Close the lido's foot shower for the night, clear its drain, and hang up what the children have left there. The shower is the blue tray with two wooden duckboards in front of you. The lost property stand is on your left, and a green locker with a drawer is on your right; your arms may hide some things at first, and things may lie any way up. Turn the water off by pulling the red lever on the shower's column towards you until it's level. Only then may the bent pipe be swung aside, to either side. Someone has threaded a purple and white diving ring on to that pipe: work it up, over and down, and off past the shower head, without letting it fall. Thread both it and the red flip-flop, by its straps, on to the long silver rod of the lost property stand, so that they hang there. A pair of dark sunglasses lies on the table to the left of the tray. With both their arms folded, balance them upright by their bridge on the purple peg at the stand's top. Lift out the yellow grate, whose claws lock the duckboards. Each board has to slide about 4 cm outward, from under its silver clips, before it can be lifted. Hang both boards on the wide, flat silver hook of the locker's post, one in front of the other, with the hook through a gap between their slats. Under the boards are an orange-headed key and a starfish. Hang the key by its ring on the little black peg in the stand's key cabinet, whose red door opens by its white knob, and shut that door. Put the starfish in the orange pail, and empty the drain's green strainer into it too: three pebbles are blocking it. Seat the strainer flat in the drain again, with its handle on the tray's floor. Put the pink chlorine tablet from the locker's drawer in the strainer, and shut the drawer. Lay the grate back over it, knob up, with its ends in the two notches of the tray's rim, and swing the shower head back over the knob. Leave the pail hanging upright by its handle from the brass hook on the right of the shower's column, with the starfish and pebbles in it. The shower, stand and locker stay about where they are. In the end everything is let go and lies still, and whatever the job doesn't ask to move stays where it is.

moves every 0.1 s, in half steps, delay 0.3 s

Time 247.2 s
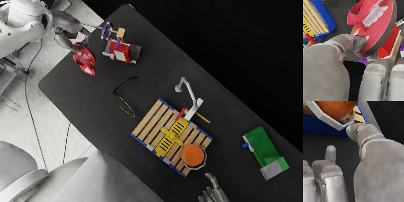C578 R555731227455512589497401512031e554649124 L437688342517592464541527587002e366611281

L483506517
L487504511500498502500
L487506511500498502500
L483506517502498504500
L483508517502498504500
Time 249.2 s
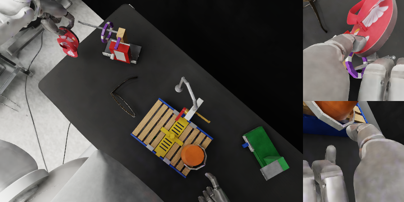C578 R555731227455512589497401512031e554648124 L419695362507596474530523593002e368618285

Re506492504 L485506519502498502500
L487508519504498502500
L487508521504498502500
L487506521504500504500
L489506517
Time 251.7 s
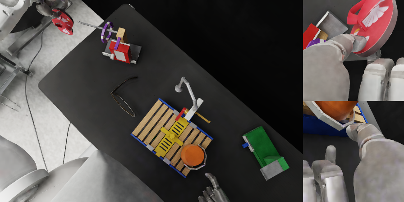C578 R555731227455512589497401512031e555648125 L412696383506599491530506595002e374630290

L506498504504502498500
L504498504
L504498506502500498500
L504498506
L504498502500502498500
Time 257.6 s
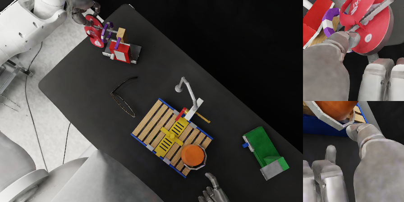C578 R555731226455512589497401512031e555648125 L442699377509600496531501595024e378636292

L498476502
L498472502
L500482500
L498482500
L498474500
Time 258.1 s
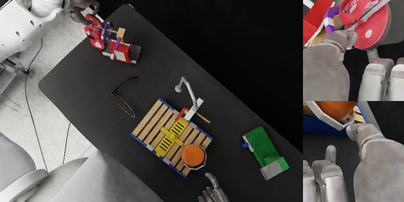C578 R555731226455512589497401512031e555648125 L441695377509600496531501595025e377635292

L498470502
L500482500
L500494500
hold
hold
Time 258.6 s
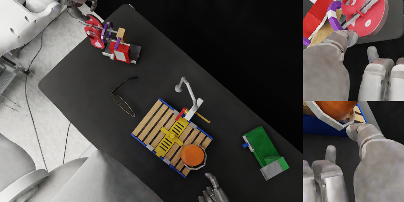C578 R555731226455512589497401512031e555648125 L441689377509600496531501595025e376633291

hold
R497502508
R495504514500500498500
R493506516
R493506516498500498500
R495504514
R495504510
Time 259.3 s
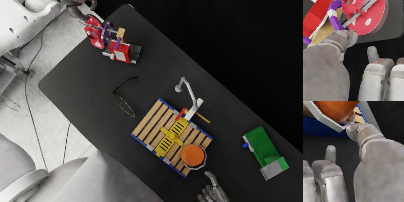C578 R554732229455512589497401511031e555649126 L441689377509600496531501595025e376633291

R496504508
R495504510
R496504508
R496504508498500498500
R497504508
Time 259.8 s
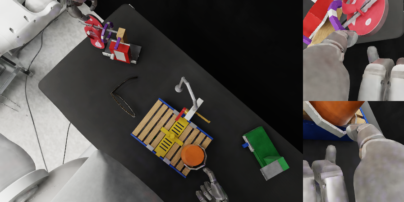C578 R553733232456513589496401512031e555651127 L441689377509600496531501595025e376633291

R498502506
R496502506
R496502506
R498502504
R498502504
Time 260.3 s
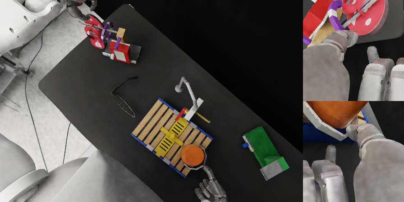C578 R552734234456514589495401513031e555653128 L441689377509600496531501595025e376633291

R498502506
R496502508
R496502508
R496504506
R498502504
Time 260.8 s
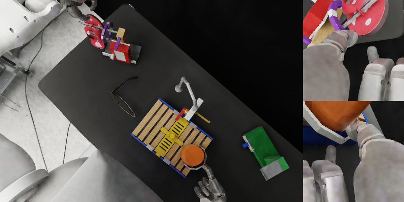C578 R551734235456514589495401513031e555654129 L441689377509600496531501595025e376633291

R500500502500500500470
R500502500500500500470
R500502500498500500495
R500500500498500500495
R500502500500500500495
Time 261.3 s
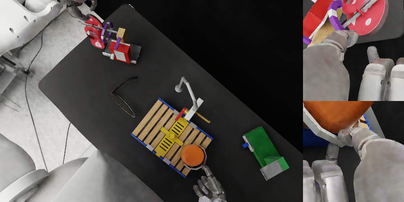C578 R551734236456513589495401513009e555654130 L441689377509600496531501595025e376633291

hold
hold
hold
hold
R502488500491496487495
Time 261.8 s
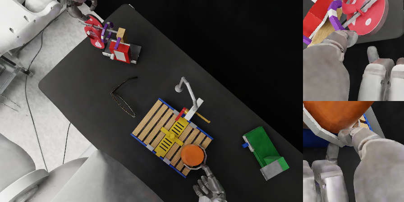C578 R550734236456513589495401513009e555654130 L441689377509600496531501595025e376633291

R504476502483492477495
R504472502484490475495
R504472504484490475495
R506474506485486477495
R505474508487482479495
R505476510489478479495
R505478512491476481495e521476523
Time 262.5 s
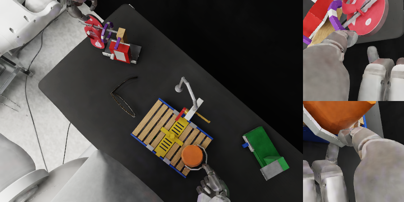C578 R551728237453538580471408526009e558649131 L441689377509600496531501595025e376633291

R503478512493474484495e526462530
R509472517495472482495
R507474516495472482495
R505476516497472482495
R507474518499472482495
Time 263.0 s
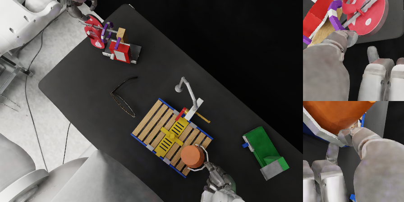C578 R552723239444553563449418525009e563642137 L441689377509600496531501595025e376633291

R501480514499472484495
R501480514501472484495
R499482512499472484495
R497484512499470484495e508468529
R497482514501470484495
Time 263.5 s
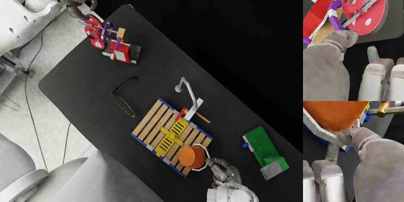C578 R553718243439564547432428510009e567633145 L441689377509600496531501595025e376633291

R497482512503470484495
R495486510503470484495
R496486508503472486495e504462526
R494486508505472486495e504456528
R495480512507470484495
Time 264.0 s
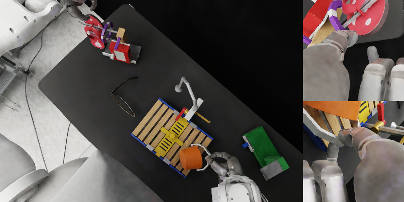C578 R552714246439574530421440488009e569626151 L441689377509600496531501595025e376633291

R494484508505470486495
R492486505507472486495
R492486505507472486495e499472514
R492486503509472487495e499468516
R492484505511470487495
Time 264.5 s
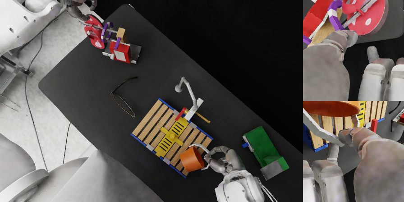C578 R551710248444580518420452463009e569620155 L441689377509600496531501595025e376633291

R494486504511472487495
R492486501511472487495
R492486499511472489495
R492486497513474489495
R492488497515474489495
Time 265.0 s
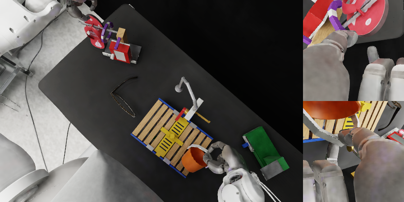C578 R548706249451586512429467438009e569615156 L441689377509600496531501595025e376633291

R494488498515474489495
R494488496517474489495
R494488496517474489495
R494488494517476491495
R494486494519476491495
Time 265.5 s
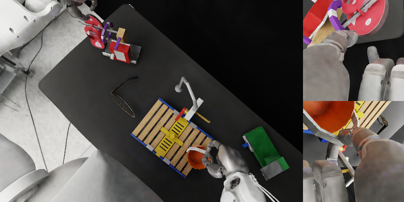C578 R546703248457590512445485418009e568614153 L441689377509600496531501595025e376633291

R494488494521476491495
R494488494520476493495
R498492496510488497495
hold
hold
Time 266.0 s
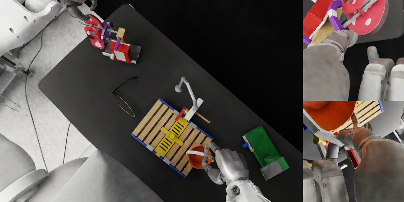C578 R544700246461590519466505406009e568614149 L441689377509600496531501595025e376633291

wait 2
R488498497500494500495
R476498492500488500495
R474498492500486500495
R474496494500486500495
R472496494500488500495
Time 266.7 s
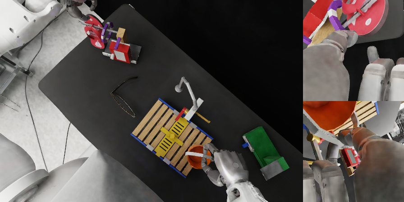C578 R542699246461590518470506405009e567614148 L441689377509600496531501595025e376633291

R478498495500490500495
R478498495500490500495
R474496492500488500495
R474496492498486500495
R474496492498488500495
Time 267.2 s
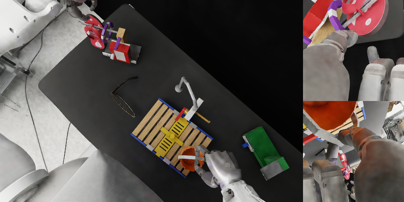C578 R536698244459590514481506402009e567614149 L441689377509600496531501595025e376633291

R472496492500488500495
R476496494500488500495
R476496494500488500495
R474496492500488500495
R474496492500488500495
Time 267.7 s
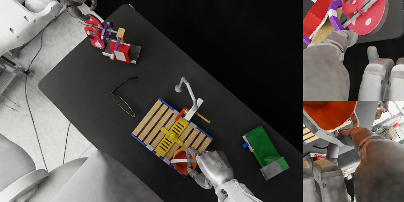C578 R529697242457590508493506400009e568613150 L441689377509600496531501595025e376633291

R474496492502488500495
R474496492502490500495
R474494492500490500495
R482496495500492500495
R482500495500490500495
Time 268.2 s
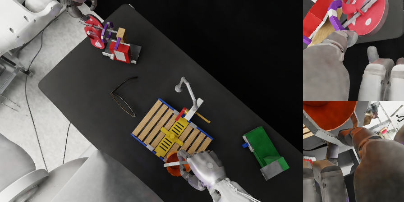C578 R522696240457590504503506400009e568612152 L441689377509600496531501595025e376633291

R476500494500488500495
R472500494502486500495
R472500494502486500495
R472500494500486500495
R478500495500490500495
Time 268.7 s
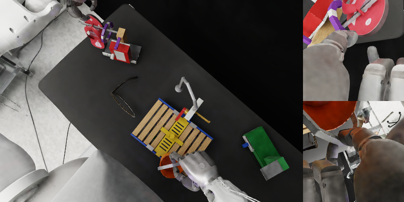C578 R516696238457590500514507401009e568611155 L441689377509600496531501595025e376633291

R478502497502490498495
R476506498502486498495
R474508498502484500495
R472506496502484500495
R476506496500488500495
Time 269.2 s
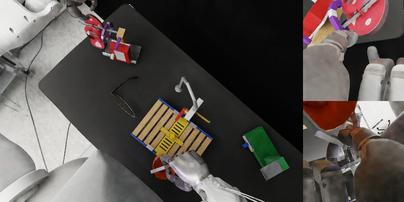C578 R509697237458591496525507403009e568611160 L441689377509600496531501595025e376633291

R476508500500488500495
R474508502502486498495
R476508500502486498495
R480508501502488500495
R480508501502490500495
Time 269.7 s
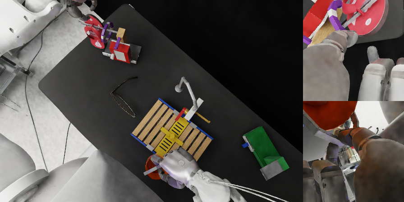C578 R502699237459591491537508408009e568611167 L441689377509600496531501595025e376633291

R482508501502490500495
R490504501500494500495
R490504501500494500495
R488506501500494500495
R488506501502494500495
